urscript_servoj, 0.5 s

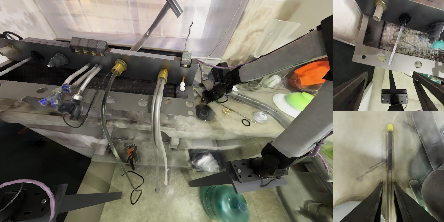R joints 9 108 53 -12 -1 -9, 383 -327 15, 39 8 -92, 31 -95 4, 21. L joints 14 74 90 -80 6 11, 271 442 314, 45 -1 -89, 1 -100 2, 90. Camera -17 -15 463, 59 -13 -80, -13 -99 6
servoj([0.1644, 1.8861, 0.9326, -0.2088, -0.0173, -0.1522]) # right
rq_move(195) # right
servoj([0.2384, 1.2993, 1.5780, -1.3959, 0.1124, 0.1980]) # left
rq_move(0) # left

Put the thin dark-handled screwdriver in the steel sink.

servoj([0.0220, 1.7270, 0.7042, -0.0385, -0.1978, -0.3411]) # right
rq_move(214) # right
